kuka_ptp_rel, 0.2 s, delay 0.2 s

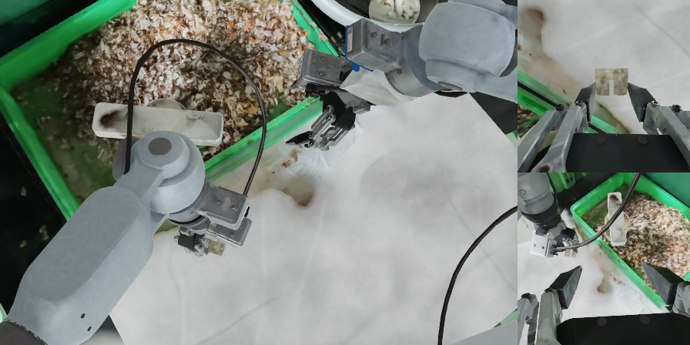R joints -14 32 -44 103 44 -36 -25, 453 -102 285, 24 53 -82, 91 -42 0, 81. L joints 27 -66 39 -76 38 7 73, 375 51 82, -9 -11 -99, -76 65 0, 43. Camera 115 65 1218, 28 -10 -95, -33 -94 0

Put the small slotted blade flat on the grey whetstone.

R: GRIP(81.5)
L: PTP_REL {A1 -2.35, A2 1.05, A3 -0.29, A4 -1.63, A5 -3.10, A6 4.59, A7 1.29}
L: GRIP(0.0)
